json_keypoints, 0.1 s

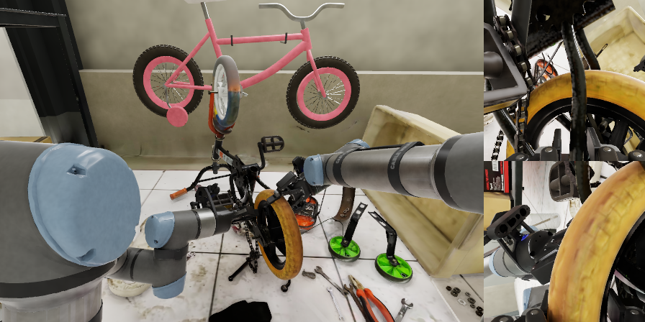R 427 -197 266, -18 89 -43, 8 -42 -90, 54. L 472 -144 208, 47 -82 -34, -44 -55 71, 28. Camera -127 -11 705, 88 -15 -45, -17 -99 0
{"right": {"points": [448.9, -303.7, 316.6, 424.2, -181.8, 299.0, 430.3, -212.7, 232.1]}, "left": {"points": [416.4, -45.8, 248.7, 461.8, -156.8, 224.6, 482.9, -130.5, 190.5]}}

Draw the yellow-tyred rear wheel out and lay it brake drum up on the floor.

{"right": {"points": [448.9, -303.8, 316.4, 425.9, -190.2, 281.0, 428.8, -204.3, 250.2]}, "left": {"points": [416.2, -46.2, 248.9, 467.7, -149.6, 214.9, 476.7, -138.4, 200.4]}}
